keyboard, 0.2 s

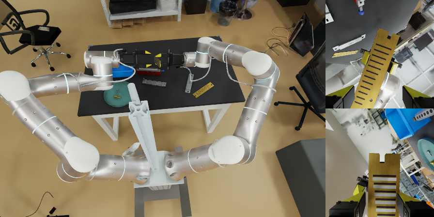R -49 833 821, -97 -18 -18, -5 83 -56, 42. L -104 797 789, 97 19 17, -3 -59 80, 63. Camera 1036, -2 88 48, 100 2 0

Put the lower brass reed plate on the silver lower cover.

R> w1 k16 q3 l3 x42 L> x1
